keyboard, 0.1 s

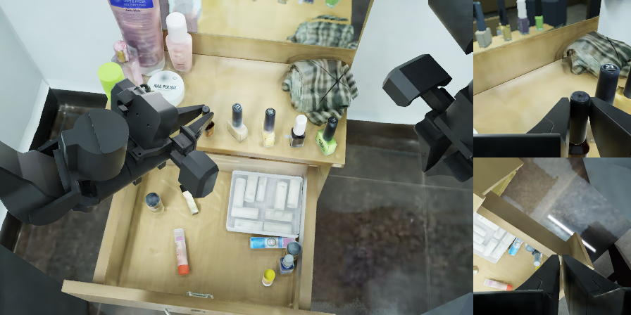R 219 515 234, -11 99 -5, 53 1 -85, 2. L -48 609 358, 70 27 67, 69 1 -72, 10. Camera 684, 0 90 43, 100 0 0

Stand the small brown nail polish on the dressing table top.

L> a1 f1 w1 x7
